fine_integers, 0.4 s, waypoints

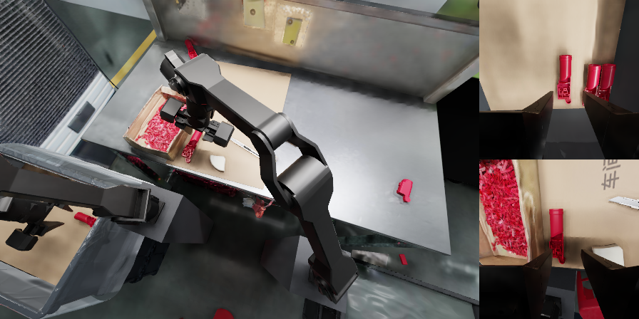R 237 186 252, 0 24 -97, -4 -97 -24, 37. L -103 525 112, 1 -2 -100, 100 -3 1, 37. Camera -3 -26 737, 38 13 -91, 32 -95 0
23668,18552,25176,-28988,610,128,3734,-10349,52459,11203,22443,21729,-123,3709

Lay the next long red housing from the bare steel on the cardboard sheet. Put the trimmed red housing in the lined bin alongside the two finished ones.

21969,15527,29497,-29009,505,257,3732,-10393,52513,16960,22453,21776,-144,3714
